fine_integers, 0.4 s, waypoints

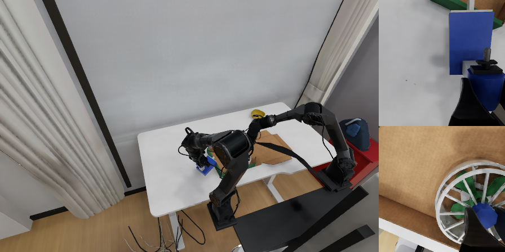R 269 38 58, -5 15 -99, 40 -90 -16, 25. L 221 320 154, 13 -27 -95, -88 -48 2, 34. Camera -323 530 961, 70 -20 -69, -28 -96 -1
26856,3798,5831,-29143,-6181,264,2512,22126,32002,15439,25359,-15016,3819,3371

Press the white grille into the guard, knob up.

27179,3272,5095,-30016,-6356,359,1174,22196,32033,15450,25217,-15039,3736,2009
